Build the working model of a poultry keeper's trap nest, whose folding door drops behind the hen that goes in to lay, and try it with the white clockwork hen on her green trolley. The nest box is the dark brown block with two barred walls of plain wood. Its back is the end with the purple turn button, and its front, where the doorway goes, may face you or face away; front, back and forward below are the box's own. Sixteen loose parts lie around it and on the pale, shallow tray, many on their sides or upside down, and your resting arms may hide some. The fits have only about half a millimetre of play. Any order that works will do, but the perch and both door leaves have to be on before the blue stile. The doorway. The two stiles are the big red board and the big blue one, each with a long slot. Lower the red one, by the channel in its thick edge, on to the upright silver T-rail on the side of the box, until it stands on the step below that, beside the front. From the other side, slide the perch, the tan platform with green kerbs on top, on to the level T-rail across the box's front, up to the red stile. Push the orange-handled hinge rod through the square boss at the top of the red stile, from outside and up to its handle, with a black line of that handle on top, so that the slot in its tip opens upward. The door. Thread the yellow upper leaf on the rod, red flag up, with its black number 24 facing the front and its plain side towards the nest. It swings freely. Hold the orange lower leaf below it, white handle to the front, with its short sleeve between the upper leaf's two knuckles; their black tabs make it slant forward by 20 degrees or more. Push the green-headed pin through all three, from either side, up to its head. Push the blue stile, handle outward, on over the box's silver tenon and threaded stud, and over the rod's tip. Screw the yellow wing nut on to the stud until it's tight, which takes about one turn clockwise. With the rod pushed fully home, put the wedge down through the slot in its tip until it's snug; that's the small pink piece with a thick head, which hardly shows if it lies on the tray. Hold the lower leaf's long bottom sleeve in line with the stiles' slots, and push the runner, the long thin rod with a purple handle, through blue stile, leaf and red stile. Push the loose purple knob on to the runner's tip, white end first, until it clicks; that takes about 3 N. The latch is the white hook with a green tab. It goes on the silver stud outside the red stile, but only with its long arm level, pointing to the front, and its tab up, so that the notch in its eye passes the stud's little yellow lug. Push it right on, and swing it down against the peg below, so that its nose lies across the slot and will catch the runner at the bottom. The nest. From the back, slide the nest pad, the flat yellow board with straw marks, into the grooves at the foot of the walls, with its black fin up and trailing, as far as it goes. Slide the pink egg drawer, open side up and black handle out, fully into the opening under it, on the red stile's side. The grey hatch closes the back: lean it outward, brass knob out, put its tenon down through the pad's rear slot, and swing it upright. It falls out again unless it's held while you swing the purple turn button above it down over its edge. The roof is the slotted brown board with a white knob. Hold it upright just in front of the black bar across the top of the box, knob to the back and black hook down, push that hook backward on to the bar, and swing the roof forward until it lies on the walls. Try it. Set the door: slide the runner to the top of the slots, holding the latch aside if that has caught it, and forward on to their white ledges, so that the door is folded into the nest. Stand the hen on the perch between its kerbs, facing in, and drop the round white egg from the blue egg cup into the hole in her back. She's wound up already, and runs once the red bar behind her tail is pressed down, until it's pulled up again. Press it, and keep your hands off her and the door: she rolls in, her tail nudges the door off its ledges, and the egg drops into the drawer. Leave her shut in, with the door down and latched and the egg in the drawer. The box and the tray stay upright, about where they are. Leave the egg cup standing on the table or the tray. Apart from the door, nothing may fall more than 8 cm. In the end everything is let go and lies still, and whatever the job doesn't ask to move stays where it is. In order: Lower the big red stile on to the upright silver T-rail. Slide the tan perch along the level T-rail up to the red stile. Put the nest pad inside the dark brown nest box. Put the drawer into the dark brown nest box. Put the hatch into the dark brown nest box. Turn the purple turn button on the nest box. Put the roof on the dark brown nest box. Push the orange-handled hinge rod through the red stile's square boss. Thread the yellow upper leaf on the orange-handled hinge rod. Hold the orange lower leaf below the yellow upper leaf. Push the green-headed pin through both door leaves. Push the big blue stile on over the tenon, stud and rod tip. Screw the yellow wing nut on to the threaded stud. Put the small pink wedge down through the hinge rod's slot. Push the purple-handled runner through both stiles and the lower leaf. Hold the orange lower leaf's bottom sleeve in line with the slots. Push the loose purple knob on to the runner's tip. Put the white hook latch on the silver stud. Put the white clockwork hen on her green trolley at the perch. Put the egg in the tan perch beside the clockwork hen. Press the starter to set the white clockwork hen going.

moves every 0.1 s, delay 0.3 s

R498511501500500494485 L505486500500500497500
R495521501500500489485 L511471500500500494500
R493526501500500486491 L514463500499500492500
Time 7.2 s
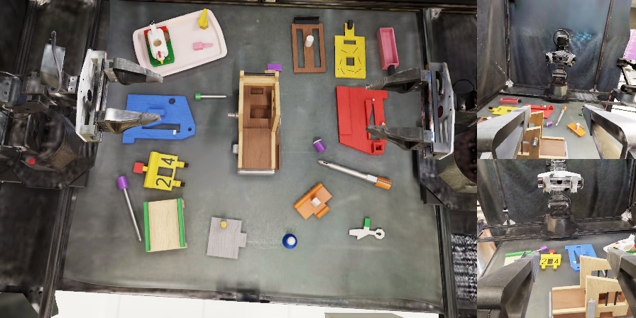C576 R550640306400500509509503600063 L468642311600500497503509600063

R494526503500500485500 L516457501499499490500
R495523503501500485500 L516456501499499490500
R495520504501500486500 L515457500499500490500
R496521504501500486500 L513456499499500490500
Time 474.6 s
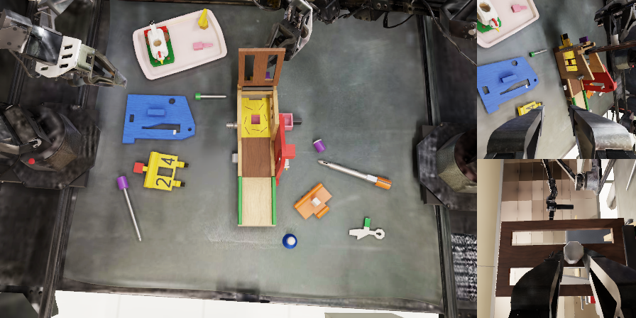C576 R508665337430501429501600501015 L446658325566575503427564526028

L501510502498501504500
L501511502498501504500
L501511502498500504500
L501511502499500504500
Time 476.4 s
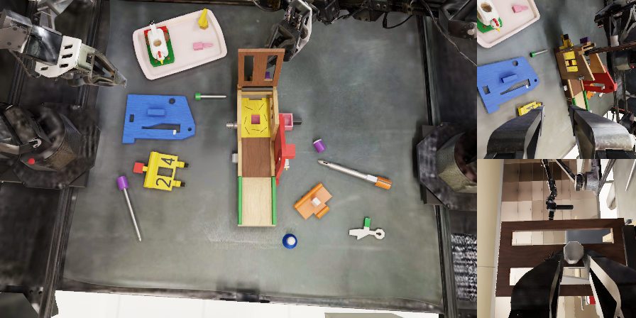C576 R508665337430501429501600501015 L446658325567575503427564526028

L502510501498500504500
L501510502498501504500
L501511502498501504500
R500501499 L502511502499501504500
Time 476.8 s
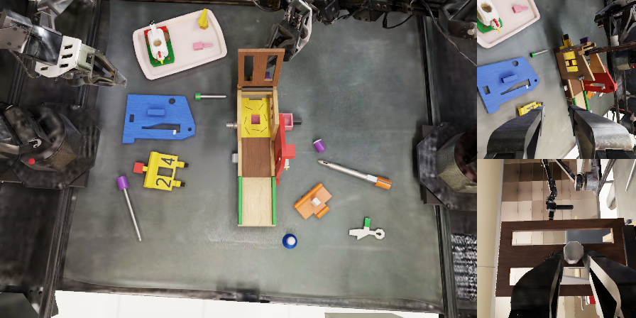C576 R508665337430501429501600501015 L446658326566575503427563525028

R500502499 L502510503499500504500
R500502500 L501511502498500504500
R500504499 L502510501498500504500
R500506500 L501511502498500504500
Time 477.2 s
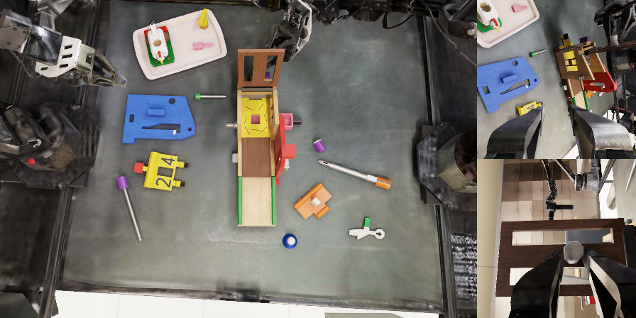C576 R508665337430501429501600501015 L446658326566575503427563526028

R500506500 L501510501498501504500
R500506500 L501510502499501504500
R500505501 L502510501499501504500
R500506501 L502510502499501504500
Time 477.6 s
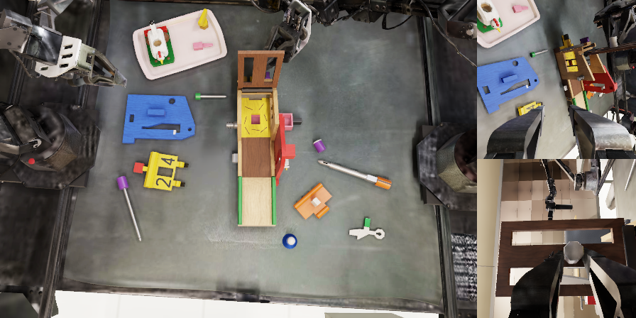C576 R508666337430501429500600501015 L446658326566575503427564525028

R500506501 L501510502498501504500
R500506501 L502510502498500503500
R501504500 L502510502498500504500
R501503500 L501511502499500504500
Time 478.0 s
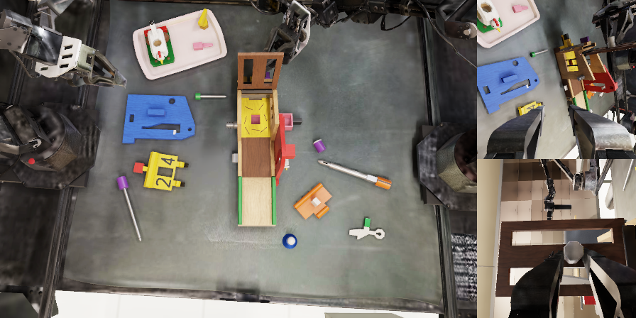C576 R508668337430501429501600501015 L446658325566575503427563526028

R501502500 L501511502499500504500
L502510501498501504500
L502510501498501504500
L501510502498501504500
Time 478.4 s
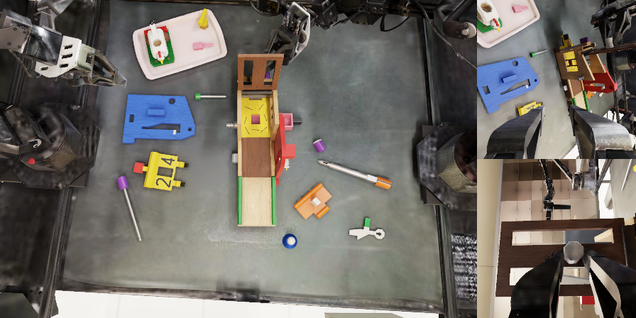C576 R508669337430501429501600501015 L446658326566575504427563526028

L501510502499501504500
L501511502499500504500
L502511502498500504500
L502510502498500504500
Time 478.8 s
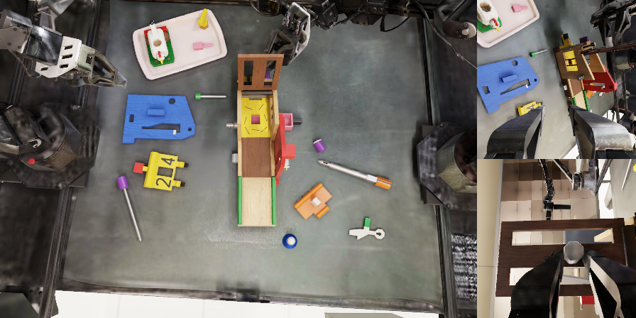C576 R508669337430501429501600501015 L446658325566575503427564526028

L501510501498501504500
L501511502498501504500
L501510502499501504500
L501511502498500504500
L501511502498500504500
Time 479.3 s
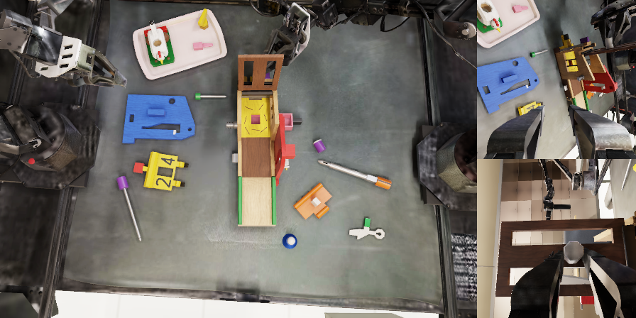C576 R508669337430501429501600501015 L446658325566575503427563526028

L502511503498500504500
L501510502499500504500
L501510502498500504500
L501511502498500504500
L502510502498500504500
L502510502499501504500
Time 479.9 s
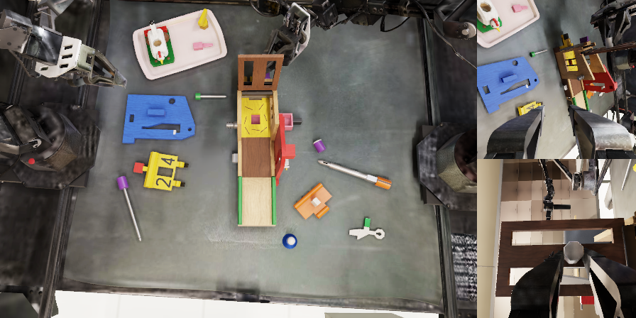C576 R508669337430501429501600501015 L446658326566575503427563526028

L502510502499500504500
L502510502498501504500
L502510502498501504500
L501510502499501504500
L502510503499500504500
L502510503498500504500
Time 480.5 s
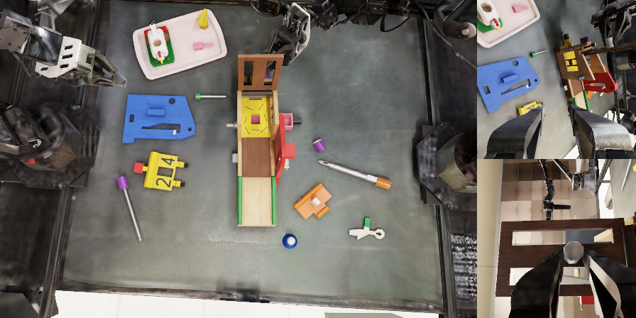C576 R508669337430501429501600501015 L446658325566575503427563526028

L502510502498500503500
L501510502498500504500
L501510502499501504500
L501510502498500504500
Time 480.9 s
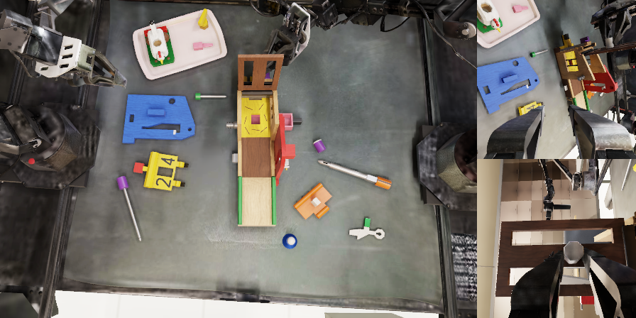C576 R508669337430501429501600501015 L446658325566575503427563526028

R500500502 L501510502498500504500
R499501504 L501510502499501504500
R499501505501500499490 L501510503499500504500
R499500506 L502510502499501504500
R500501508 L501510502498501504500
R499501508 L501510502498500504500
R500501509 L501510502498500504500
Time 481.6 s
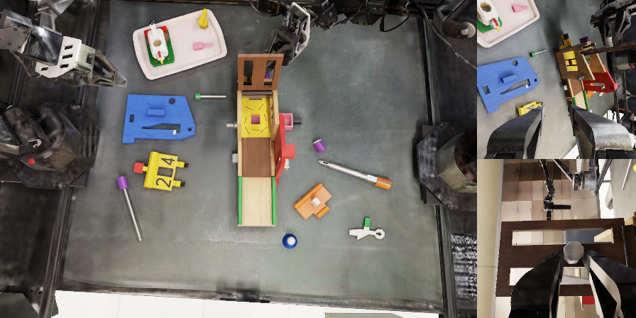C576 R508669337430501428501600500015 L446658325566575503427563526028

R500500509 L501510502499500504500
R500500511 L502510503499500504500
R501501512 L502510502499500504500
R500500500500500500490 L502510502498501503500
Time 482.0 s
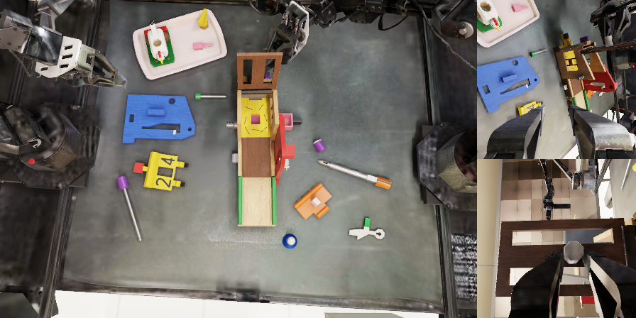C576 R508669338431501428501600500015 L446658325566575503427563526028

R500500500 L502510501498501503500
L501510502498500504500
L501510502498500504500
L501511502498500504500
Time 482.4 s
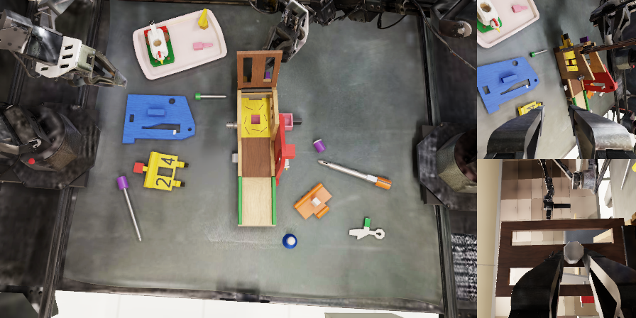C576 R508669338431501428501600500015 L446658325567575503427564526028

R501500502 L501511502498500504500
R500500503 L501511502499500504500
R501500504 L501511502499500504500
R501500505 L501510502498500504500
R501500506 L501511501498501504500
R501500507 L501511502498501504500
